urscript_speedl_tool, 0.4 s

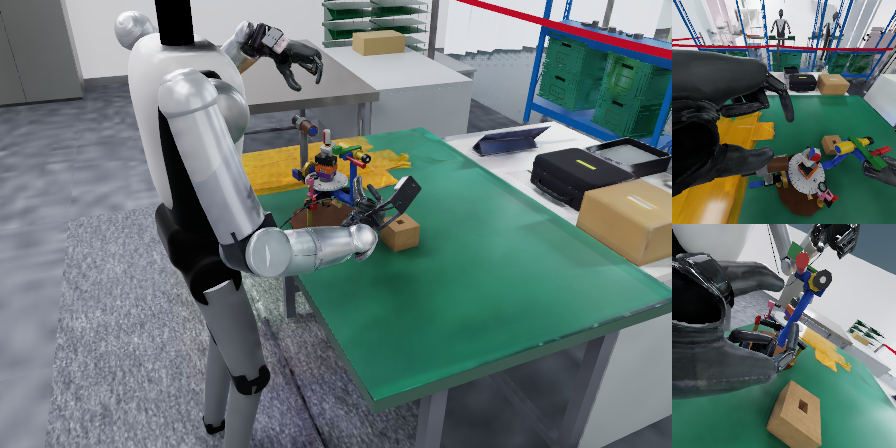R 72 578 1165, -36 -46 81, 51 63 58, 45, tips 78 128 72, 41 140 146, 26 100 68, 2 107 72, -20 113 68. L -72 397 1394, 26 82 -51, -91 39 16, 42, tips 54 -121 97, 5 -138 150, -8 -97 68, -29 -99 69, -49 -97 67. Camera 768, 0 51 86, 100 0 0

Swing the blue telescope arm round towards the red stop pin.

speedl(in_tool([-0.003, 0.045, 0.015, 0.11, -0.45, 0.08]), a=5) # right
rq_move(132) # right
set_thumb([0.000, 0.000, 0.000]) # right
set_index([0.000, 0.000, 0.000]) # right
set_middle([0.000, 0.000, 0.000]) # right
set_ring([0.000, 0.000, 0.000]) # right
set_little([0.000, 0.000, 0.000]) # right
speedl(in_tool([-0.114, 0.085, 0.014, 0.06, 0.13, -0.38]), a=5) # left
rq_move(135) # left
set_thumb([0.000, 0.000, 0.000]) # left
set_index([0.000, 0.000, 0.000]) # left
set_middle([0.000, 0.000, 0.000]) # left
set_ring([0.000, 0.000, 0.000]) # left
set_little([0.000, 0.000, 0.000]) # left
